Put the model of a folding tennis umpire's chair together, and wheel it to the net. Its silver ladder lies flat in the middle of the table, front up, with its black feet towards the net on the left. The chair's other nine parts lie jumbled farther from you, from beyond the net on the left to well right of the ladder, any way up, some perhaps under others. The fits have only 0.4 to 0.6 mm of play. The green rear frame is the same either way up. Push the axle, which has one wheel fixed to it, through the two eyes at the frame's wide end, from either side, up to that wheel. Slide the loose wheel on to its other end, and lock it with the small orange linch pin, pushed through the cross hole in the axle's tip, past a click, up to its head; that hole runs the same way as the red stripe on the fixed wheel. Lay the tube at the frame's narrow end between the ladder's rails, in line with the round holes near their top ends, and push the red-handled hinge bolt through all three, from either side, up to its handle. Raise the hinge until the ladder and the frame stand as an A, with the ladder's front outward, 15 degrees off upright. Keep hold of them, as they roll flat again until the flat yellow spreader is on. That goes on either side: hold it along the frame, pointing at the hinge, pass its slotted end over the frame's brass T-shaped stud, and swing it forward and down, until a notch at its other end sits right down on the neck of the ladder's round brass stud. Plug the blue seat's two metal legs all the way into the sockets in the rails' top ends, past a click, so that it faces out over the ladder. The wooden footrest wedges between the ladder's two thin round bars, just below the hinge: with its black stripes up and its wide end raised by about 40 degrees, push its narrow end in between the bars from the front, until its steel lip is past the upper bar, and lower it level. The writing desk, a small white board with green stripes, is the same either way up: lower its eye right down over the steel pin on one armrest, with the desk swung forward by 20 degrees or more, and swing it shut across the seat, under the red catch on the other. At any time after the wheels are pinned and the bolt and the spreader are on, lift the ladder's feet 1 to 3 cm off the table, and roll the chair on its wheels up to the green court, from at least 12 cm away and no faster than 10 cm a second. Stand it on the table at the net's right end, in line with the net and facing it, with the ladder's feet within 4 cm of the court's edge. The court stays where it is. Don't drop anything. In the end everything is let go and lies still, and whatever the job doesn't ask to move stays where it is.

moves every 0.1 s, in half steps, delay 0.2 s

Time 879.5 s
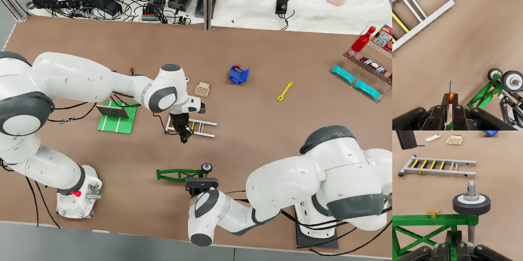C567 R507776314503570571600500496009e583641286 L490757347511590459560461430009e394629332

R503506494 L527480387498560469492
R503506494 L521502404499546476492
R503506494 L515522435500526486492
R503506494 L516534459500512492492
R503506494 L523530478
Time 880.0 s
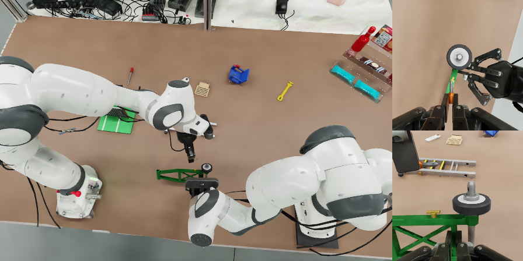C567 R507776314503570571600500496009e583641286 L496753325511587453519451415009e395628327

R503506494 L531524489
R503506494 L527514496
R503506494 L524506499
R503506494 L520502500
R503506494 L516500502
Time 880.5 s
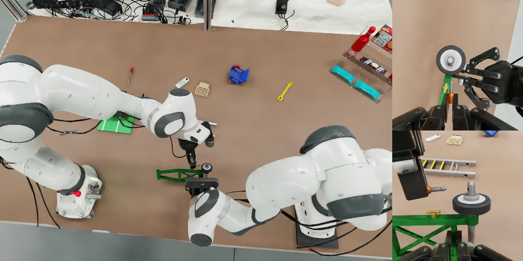C567 R507776314503570571600500496009e583641286 L498758321512587452515451414009e397629329

R503506494 L516498502
R503506494 L513498502
R503506494 L513500502
R503506494 L507500502
R503506494 L504502501
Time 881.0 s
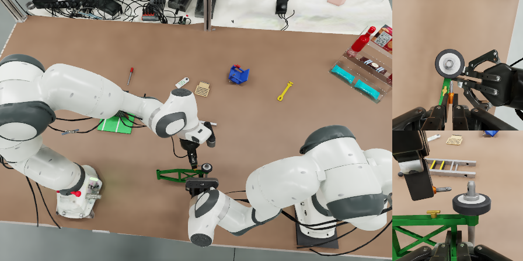C567 R507776314503570571600500496009e583641286 L500758321512587452513451414009e398630330

R503506494
R503506494
R503506494
R503506494
R503506494
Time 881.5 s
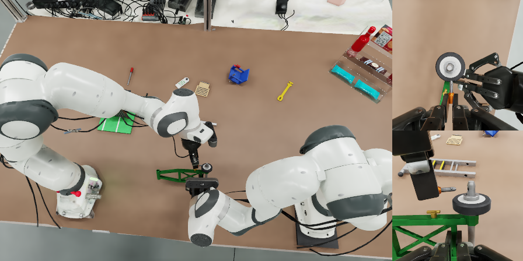C567 R507776314503570571600500496009e583641286 L501758321512587452514451414009e399630331

R503506494
R503506494
R503506494
R503506494
R503506494
R503506494
R503506494
R503506494
R503506494
R503506494
R503506494
R503506494 L501500501
R503506494 L506504503
R503506494 L508504503
R503506494 L510504502
R503506494 L513504502
R503506494 L513504502
R503506494 L511506500
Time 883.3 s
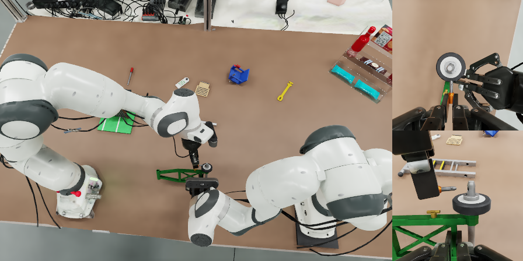C567 R507776314503570571600500496009e583641286 L501758321511587453514451414009e399630331

R503506494 L511506500
R503506494 L510508499
R503506494 L508508500
R503504494 L508508500
R503506494 L508506500
R503506494 L507504499
R503506494 L506502500
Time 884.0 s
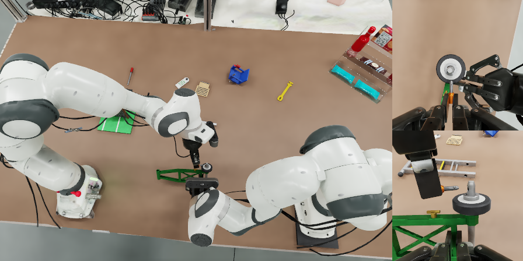C567 R507776314503570571600500496009e583641286 L502758322511587453514451414009e399631332

R503504494
R503504494
R503506494
R503506494
R503506494
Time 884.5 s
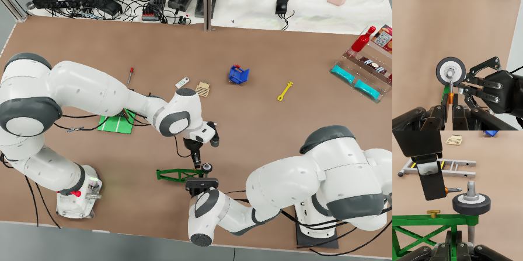C567 R507776314503570571600500496009e583641286 L503759322511587452514450414009e400632333

R503504494
R503504494 L500500500
R503504494 L503502503
R503506494 L501502501
R503504494 L501500501
R503504494
R503506494
R503504494
R503504494
R503504494
R503504494
R503504494 L501502499
R503504494 L503502497
R503504494 L503502497
R503504494
R503504494
R503504494
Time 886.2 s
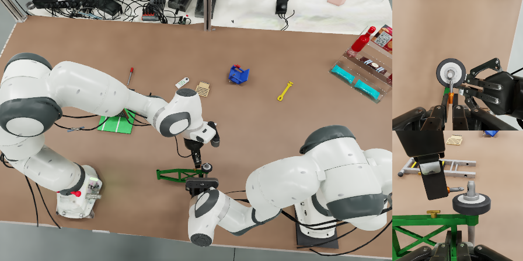C567 R507776314503570571600500496009e583641286 L503759322511587452514451414009e401632333

R503504494
R503504494
R503504494
R503504494
R503504494
R503504494
R503504494 L501500501
R503504494 L504502501
R503504494 L507502502
R503504494 L508502503
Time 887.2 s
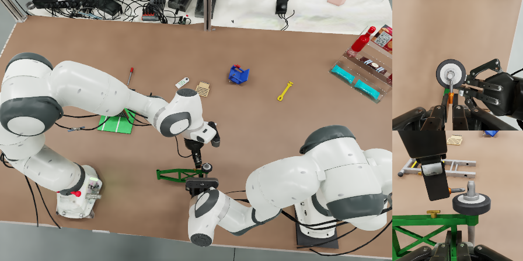C567 R507776314503570571600500496009e583641286 L504759322512587452514451414009e401632334

R503504494 L510502502
R503504494 L510502502
R503504494 L513502502
R503504494 L514502500
R503504494 L516502502
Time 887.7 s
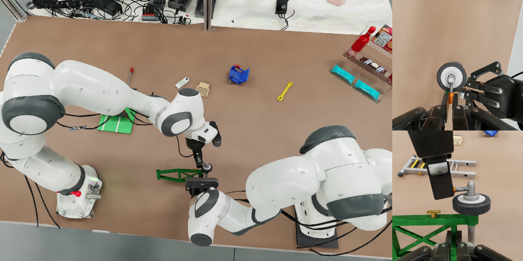C567 R507776314503570571600500496009e583641286 L505759322512587452514451414009e402633335

R503504494 L517500500
R503504494 L518500502
R503504494 L518500502
R503504494 L518500502
R503504494 L517500500
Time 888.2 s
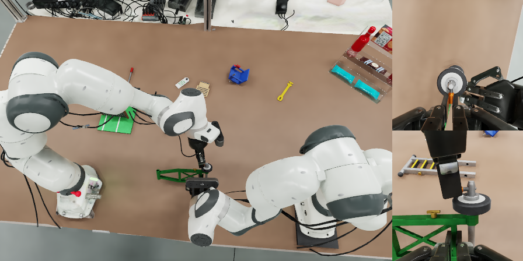C567 R507776314503570571600500496009e583641286 L507760322511587452514451414009e403634336

R503504494 L513500499
R503504494 L508500500
R502504493 L507500499
R502504493 L507500499
R502504493 L507500499
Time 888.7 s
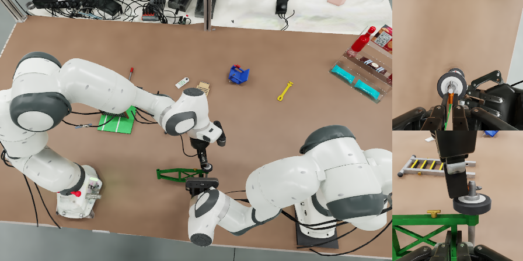C567 R507776315503570571600500495009e583641286 L509760323511587453514451414009e404635337

R502504493 L507500499
R502504493 L506500497
R502504493 L506500497
R500504492 L506498497
R500504492 L503498497500500500514
R500506492 L500498500500500500514
R500506492 L500498500500500500514
R500504492 L496500501500500500505
R500504492 L491480514
R500504492 L487458527
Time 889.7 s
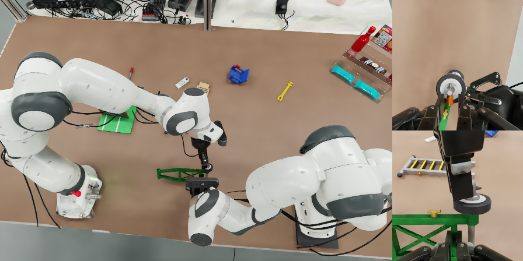C567 R507776315503570571600500495009e583641286 L510760323512587452514451414023e405635338

R500504492 L479452562510506502500
R500504492 L467454596520512500500
R500504492 L457468628531520501500
R500504492 L449482643537526501500
R513484496494500500491 L446494649540530504500
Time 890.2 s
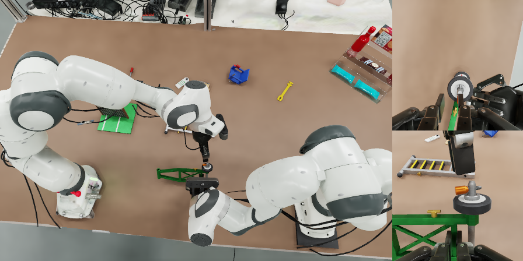C567 R507776315503570571600500495009e583641286 L511756332512590457512456411023e403634338

R525462500493500501491 L448500648540532504500
R576464504477502502491 L447502646539534506500
R624466508465504504491 L448502645539534506500
R659468527450504506491 L449502643538534508500
R677468543445504509491 L454504642538536508500
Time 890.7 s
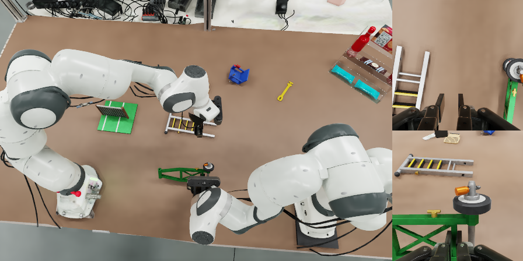C567 R510777315504573568600500494009e587639288 L505756360506598481498481402023e402634339

R676466564440506510491 L466504597525528506500
R668462579439506512491 L481502552514518503500
R653460592440506513491 L491502514504512501500
R637460596442506515491 L494500500500508500500
R618462602442506515491 L493498498500508500500
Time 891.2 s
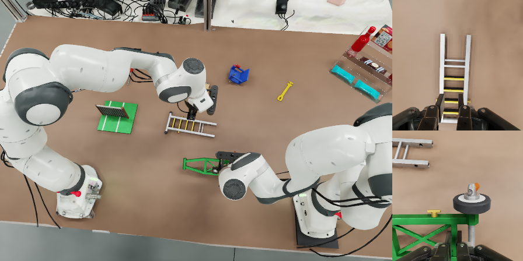C567 R539778326506593537599498488009e608628294 L499757381500600500484500401023e401634341

R603464606443504516491 L493498501500506500500
R583468620442504517491 L493498501
R568472634440504516491 L493498501
R548482642443502513491e457516556 L493498501
R523492650447500512491e414532572 L494498500
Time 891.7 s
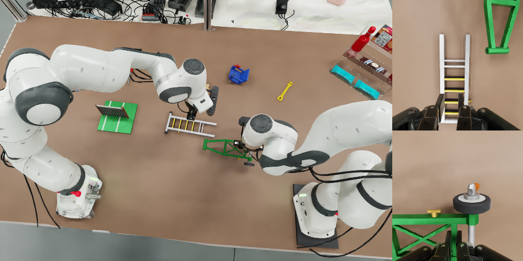C567 R559777344505600506598496481009e622625298 L499757381500600500481500402023e401635341

R498516616466498508491 L493498498
R480540572482494504491 L493498498
R471538525490492501491 L493498498
R469520499493492501491 L494498497
R469498497496494504491 L496498496
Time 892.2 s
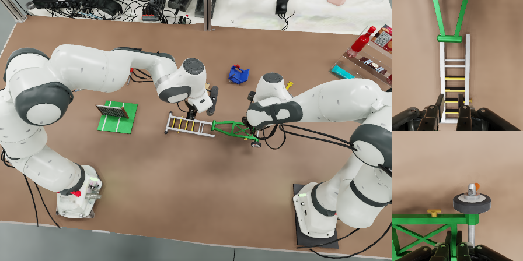C567 R570779367500598479597495477009e612629309 L499757382500600500481500402023e401635341

R470482498497496508491 L496498496
R473478495497496508491 L497498494
R476478495497496508491 L499498496
R479478495497498508491 L499498496
R483482494497498506491
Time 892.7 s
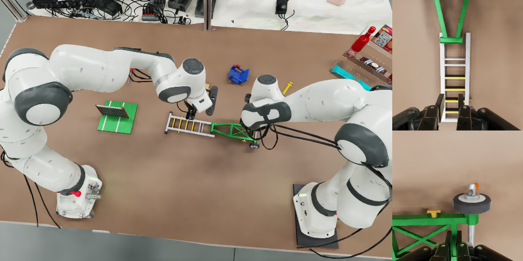C567 R568783368502597478598494479009e607631311 L498758382500600500481500402023e401634341

R492486494
R497490494
R501494496
R503498497
R504500499
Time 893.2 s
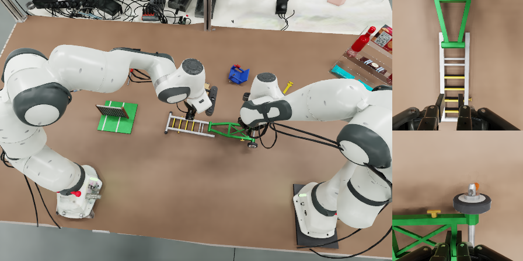C567 R565781367499597476598496481009e607631311 L498757381500600500481500402023e401634340

R506502497
R506502497
R506502497
R504502499
hold
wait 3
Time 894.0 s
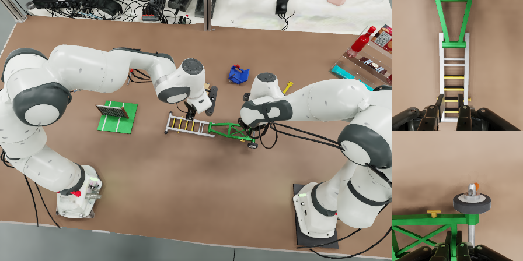C567 R566781367499597476598496481009e608631310 L498757381500600500481500402023e401634340

R501506501
R503510503
R501516504
R501522504
R498520507
R498520507
R498518510
R497518511
R497516511
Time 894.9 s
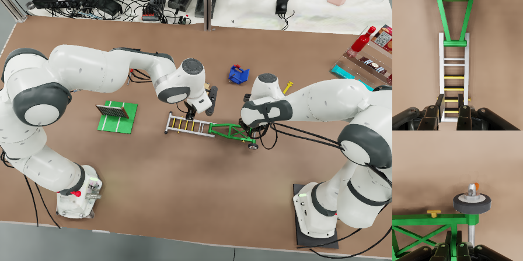C567 R566781366499597475598496480009e608631310 L498757381500600500481500402023e401634340

R497516511
R497516508
R498512507
R497506506
R497502506
R494496506
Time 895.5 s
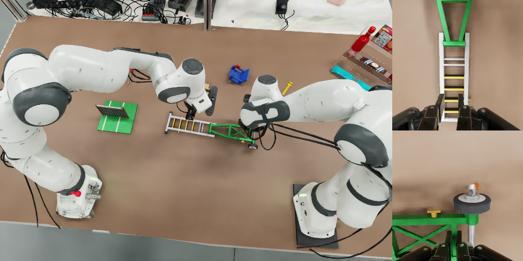C567 R566783366499597476598496480009e606632311 L498757381500600500481500402023e401634340

R496496504
R497496503
hold
hold
hold
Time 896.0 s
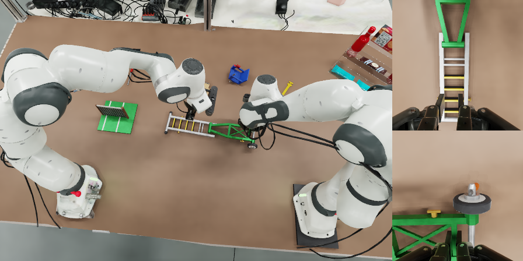C567 R566783367499597477598496480009e606632311 L498757381500600500481500402023e401634340

hold
R500500494
R500502494
R500502494
R500502494
R500502494
R501502496
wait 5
R500502497
R500504497
R500506497
R500508497
R501510499
R500512500
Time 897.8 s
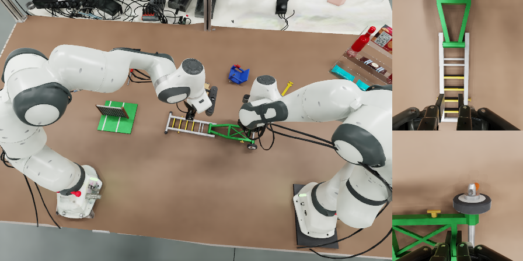C567 R566784367499597476598496480009e605632312 L498757381500600500481500402023e401634340

R501516501
R501520501
R501524504
R501526504
R501524507
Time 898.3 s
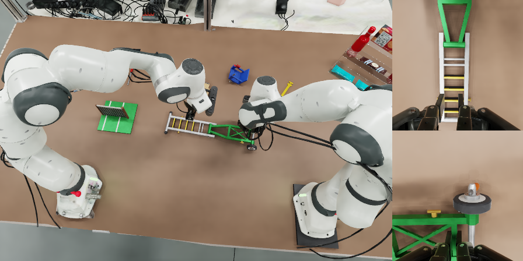C567 R566785366498597475598496479009e604633312 L498757381500600500481500402023e401634340

R498518510
R496510513
R497508514
R498508513
R498508513
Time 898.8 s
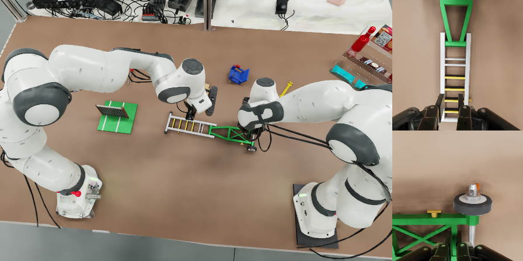C567 R566787365499597474598496480009e603634313 L498757381500600500481500402023e401634340

R500508511
R500500500500500500491
R500500500
hold
hold
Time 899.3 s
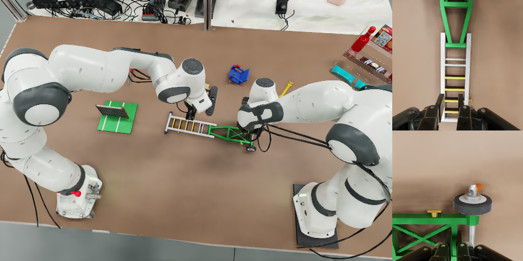C567 R565788365499597475598496481009e602634313 L498757381500600500481500402023e401634340

R500500500500500500514 L461490529500480500500
R500500500500500500510 L421480557500460500500
R500500500500500500510 L383470583500442500500
R501500496 L354462594501432501500
R502498493 L340456591503428503500
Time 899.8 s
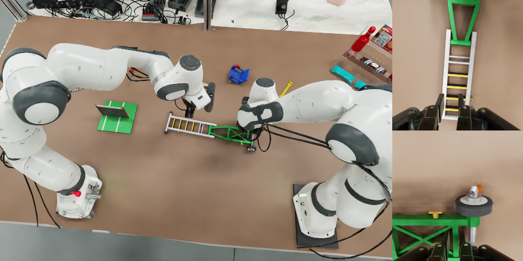C567 R565788366499597476598497481018e602634313 L495757386501600498490498400023e399634340

R500498494 L340454582504428504500
R500484497 L340452574504428504500
R500472500 L342454569503426506500
R500442508 L343454568501426504500
R500414517 L346456568501426504500
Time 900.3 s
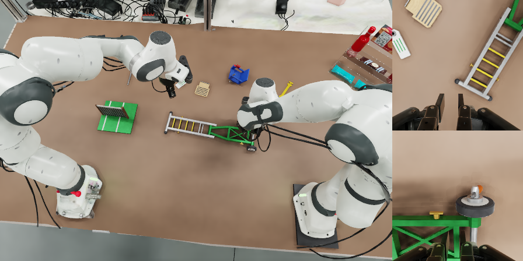C567 R565788366499597476598496481018e602634313 L473752405502600498528498404023e391630337

R486408555500482506500 L347458569500426503500
R472412586504466510500 L349458568500426503500
R461434615505448511500 L353458567500426503500
R461454632508436511500 L356458567499428504500
R464474646508430509500 L360456568497428503500
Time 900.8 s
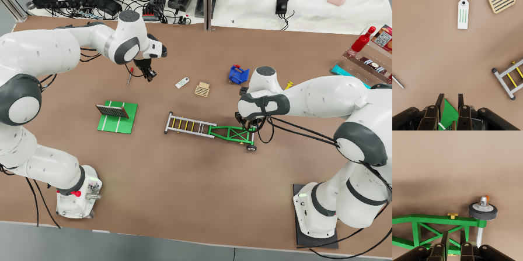C567 R562778373496597478599501487018e606632312 L447745423501600500567499426023e384627334

R465486654510426507500 L364454573499428501500
R468494656510424504500 L407464548499446501500
R468496659511422503500 L449476522497468500500
R473496662513422502500 L486486500497484500500
R479494665513420502500 L503492489497490500500
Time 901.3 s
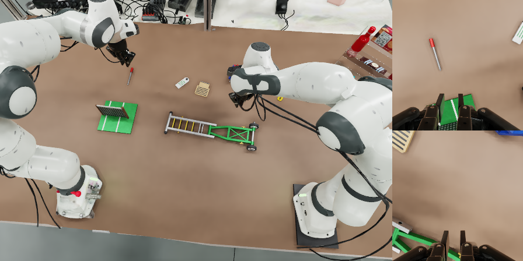C567 R553770403493599485594511533018e600639322 L420739439501600501592500461023e379627335

R489494667514418497500e480582594 L503494489496492501500
R496494665514418495500 L503494489496494501500
R504494663516416493500 L502494490
R507494660514416492500 L500494494
R510514643513424490500 L497496497
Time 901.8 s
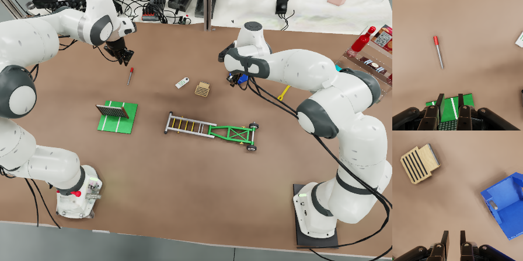C567 R550769432495600493565508575018e596651336 L419738439500600500594499466023e379627335

R512536628512432489500 L496498499
R508536586509454489500 L496498499
R505526551504472490500
R501508524503486492500
R498492510502492493500
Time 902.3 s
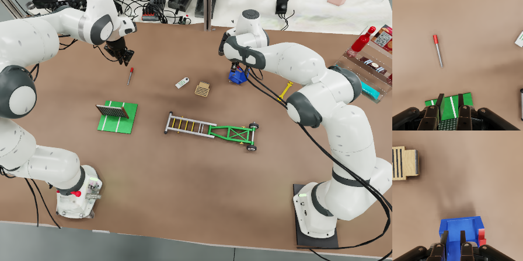C567 R552773454497600500530500595018e596665349 L419738438500600499594499467023e379627335

R501486504500494492500
R504486501500496492500
R506492500500498494500
R504498499
R503502497
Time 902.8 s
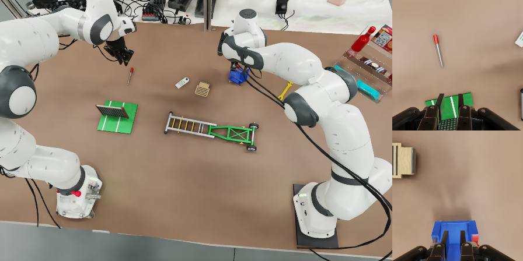C567 R551773457499600501525499597019e596668350 L419737438500600499594499467023e379627334

R503502497
hold
hold
hold
hold
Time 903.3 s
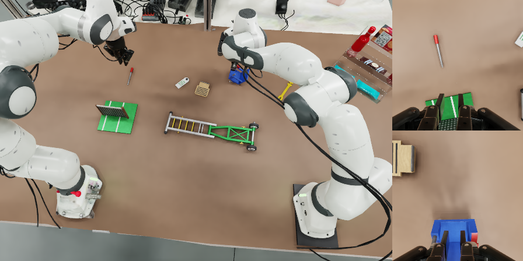C567 R552773457500600501525499597019e596668350 L419737438500600499594499467023e379627334

R500500500500502500540
R500500500500500500540
R500500500500500500540
R500500500500500500540
R500500500500500500540
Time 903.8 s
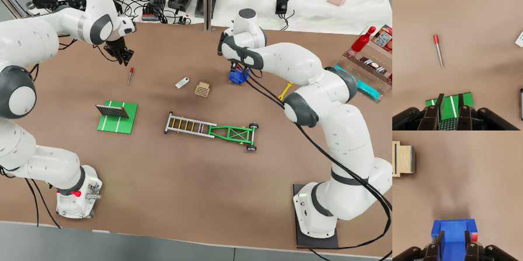C567 R552773457500600501526499597035e596668350 L419737438500600499594499467023e379627334

R500500500500500500539
R500500500500500500530
R500500500500500500521
R500500500500500500512
hold
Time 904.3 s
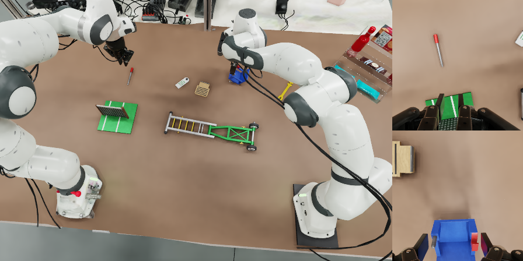C567 R552773457500600501526499597081e596668350 L419738438500600499594500467023e379626334

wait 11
R499518499
R499536499
R499536499
R499538501
R496534507
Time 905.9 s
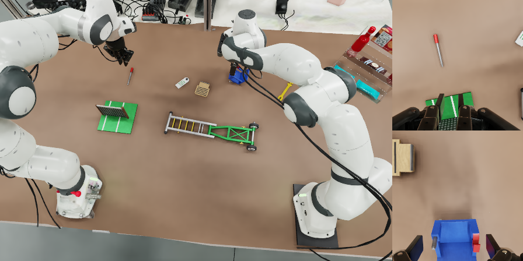C567 R552775456501600500526499597088e595669351 L419737438500600499594499467023e379626334

R493528510
R491526511
R491522511
R491522511
R490520513
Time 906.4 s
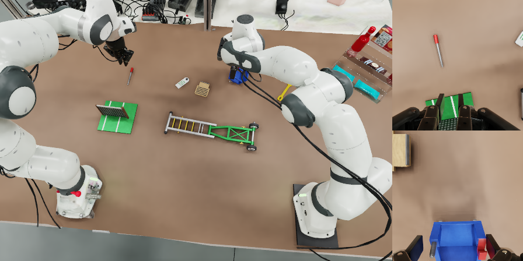C567 R553780455502600499525500597088e595671351 L419737438500600499594499467023e379626334

R490520513
R488520511
R488520511
R488514511
R487510513503500506500
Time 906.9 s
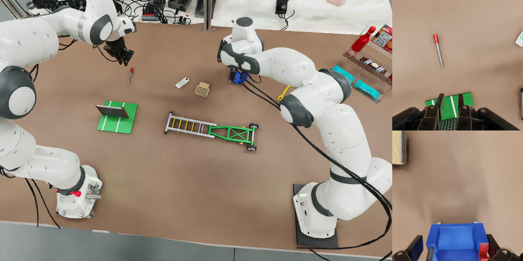C567 R553784455503600499525500597088e594673352 L419737438500600499594499467023e379626334

R487506513503500506500
R487502513503500506500
R487502510503502506500
R489502508503502506500
R490504507
